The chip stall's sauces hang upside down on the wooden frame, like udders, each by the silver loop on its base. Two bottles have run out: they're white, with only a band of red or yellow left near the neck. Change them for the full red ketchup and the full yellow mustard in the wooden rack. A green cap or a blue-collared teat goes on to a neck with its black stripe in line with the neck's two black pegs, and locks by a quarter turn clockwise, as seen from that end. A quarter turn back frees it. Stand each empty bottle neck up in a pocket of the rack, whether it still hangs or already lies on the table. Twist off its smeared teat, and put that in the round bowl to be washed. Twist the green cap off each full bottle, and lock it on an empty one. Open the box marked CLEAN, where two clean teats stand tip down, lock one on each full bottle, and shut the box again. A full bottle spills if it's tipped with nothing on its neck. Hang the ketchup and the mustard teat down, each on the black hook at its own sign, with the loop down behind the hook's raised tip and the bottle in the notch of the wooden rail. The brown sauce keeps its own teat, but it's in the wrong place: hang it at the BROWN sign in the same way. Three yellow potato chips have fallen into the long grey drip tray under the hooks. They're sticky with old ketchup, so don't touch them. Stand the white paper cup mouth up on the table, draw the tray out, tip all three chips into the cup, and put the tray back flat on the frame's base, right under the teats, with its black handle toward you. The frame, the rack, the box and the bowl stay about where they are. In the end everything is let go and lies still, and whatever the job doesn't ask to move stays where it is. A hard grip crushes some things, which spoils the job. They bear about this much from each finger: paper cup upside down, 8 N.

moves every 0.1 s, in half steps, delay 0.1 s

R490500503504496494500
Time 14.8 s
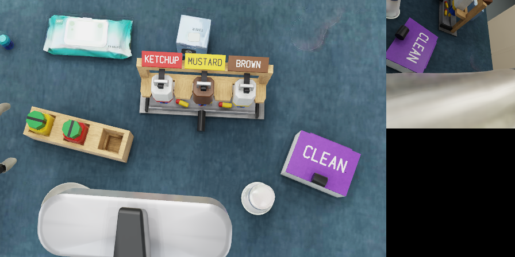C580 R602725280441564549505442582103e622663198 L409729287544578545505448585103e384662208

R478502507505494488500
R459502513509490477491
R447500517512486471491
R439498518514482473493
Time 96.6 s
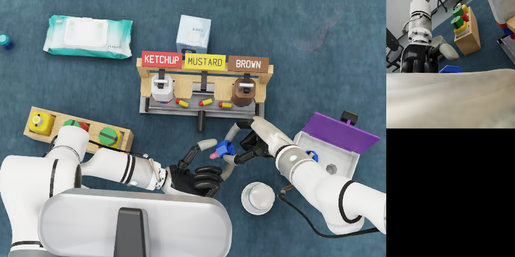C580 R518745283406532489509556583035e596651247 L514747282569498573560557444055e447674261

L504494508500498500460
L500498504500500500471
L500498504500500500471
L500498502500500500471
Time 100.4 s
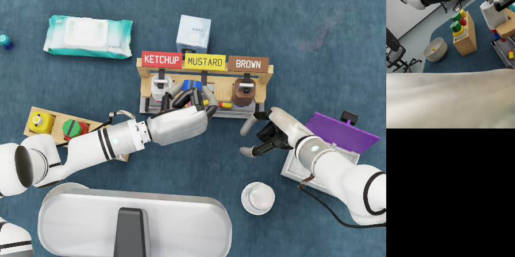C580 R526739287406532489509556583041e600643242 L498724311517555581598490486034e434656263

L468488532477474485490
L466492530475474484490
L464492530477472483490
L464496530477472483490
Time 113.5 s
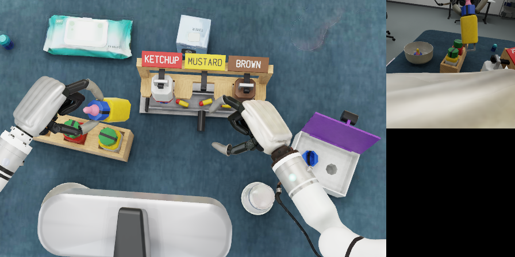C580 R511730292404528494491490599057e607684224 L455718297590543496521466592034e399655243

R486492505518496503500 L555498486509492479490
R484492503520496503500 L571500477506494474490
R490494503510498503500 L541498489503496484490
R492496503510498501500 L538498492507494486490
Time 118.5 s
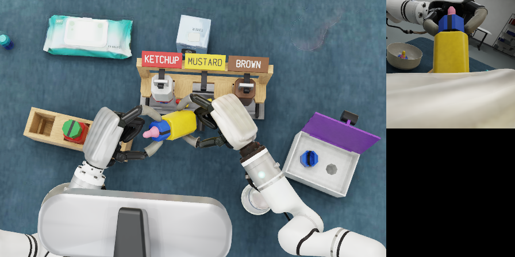C580 R495734296401513491487463592044e590700227 L483721289599513510497450587034e409689239

L500500500500500500519
R500494498 L500506500498500500505
R500494498 L500506500
R500496498 L498504500
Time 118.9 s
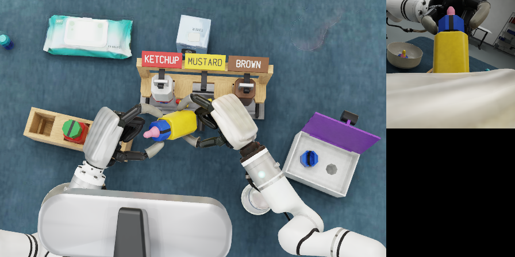C580 R495735296401513491487463592044e590700227 L483721289599512510497450587047e409689239

L498504500
L488492495
L475480488
L463462478
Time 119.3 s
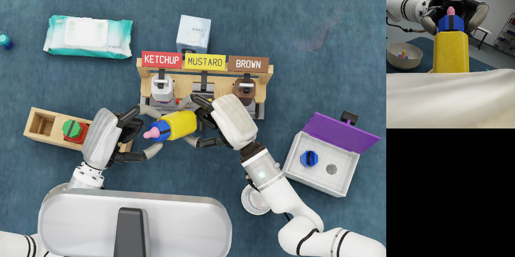C580 R495734296401513491487463592044e590700227 L481720288599512510497451587047e407688238

L458454471502502498500
L460456472
R502500502506498496490 L476462471504504494500
R502502502509498489490 L488462469505508488500
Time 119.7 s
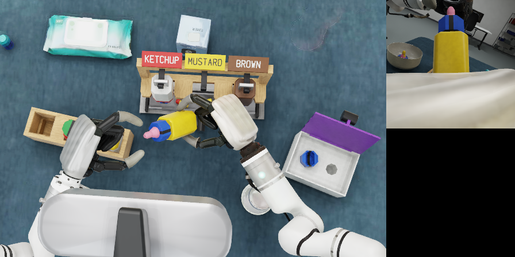C580 R495734296401514491486462592044e590700227 L474712282599509509497450587047e401681237

R504504504519498479490 L495478480503506492500
R502502502522498475490 L498494494
R504502504524498474490
R504502504524496474490e501484518
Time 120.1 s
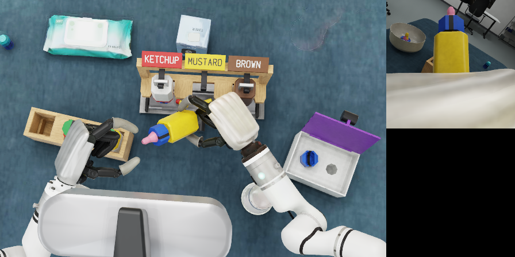C580 R496735296405531493478453585044e591699228 L473708279600505506497449586047e400680236

R506502506526496472490e503484520
R504502504526496474490
R502502502524496474490
R504504504524498472490
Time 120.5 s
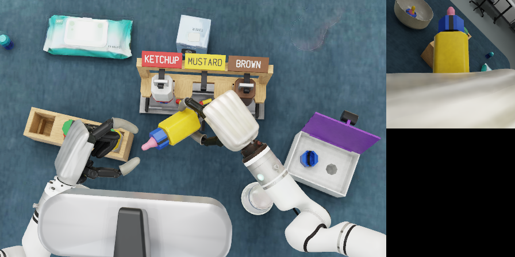C580 R497736297414550498465443574044e592696230 L473708279600505506497449586047e400680236

R504504504524496472490
R502504502524496474490
R502504502524496472490
R502504502524496472490
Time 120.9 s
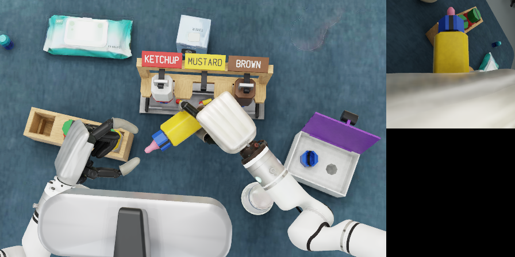C580 R499737298426567508451438562044e593695231 L473708279600505506497449586047e400680236

R504504502524496474490
R504506502524496474490
R502506502524496472490
R502504502524496472490
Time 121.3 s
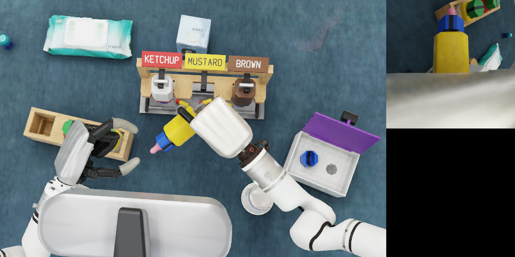C580 R500738299441578521437439549044e593694232 L473708279600505506497449586047e400680236

R502504502524496472490
R504506502524498472490
R502506502524496474490
R502506502524496474490
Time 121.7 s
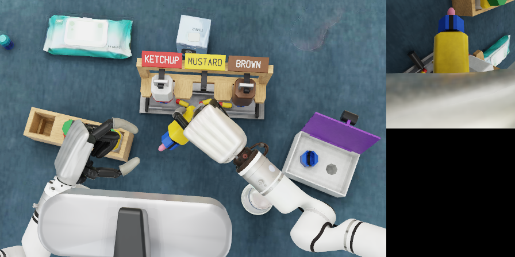C580 R501739299457583535424445536044e594693232 L473708279600505506497449586047e400680236

R504506502524498470490
R504506502522498473490
R504504504524496474490
R506506506524496472490
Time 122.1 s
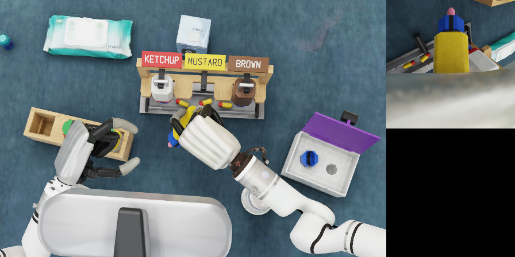C580 R502740300473582551413457525044e594693232 L473708279600505506497449586047e400680236

R504508504524498472490
R504506502524498472490
R502506502524496474490
R502506504524496474490
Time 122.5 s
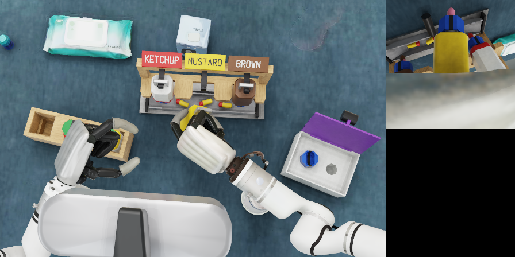C580 R503741300489575566405472516044e594694231 L473708279600505506497449586047e400680236

R504508502524498472490
R504508502522498473490
R504506504522498475490e496502502
R502504506524496474490
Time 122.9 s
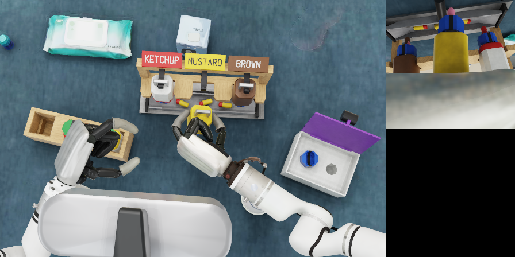C580 R504742301502562579401490510044e594695230 L473708279600505506497449586047e400680236

R501508510515498483490
R499506512505500492490
R499502514
R499502516502500498490
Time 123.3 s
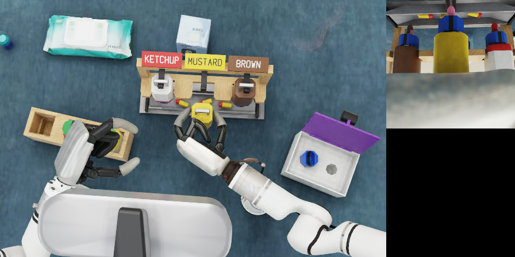C580 R505743303507554584400499508044e593695231 L473708279600505506497449586047e400680236

R501502518504500498490
R499500514504500498490
R499500508
hold
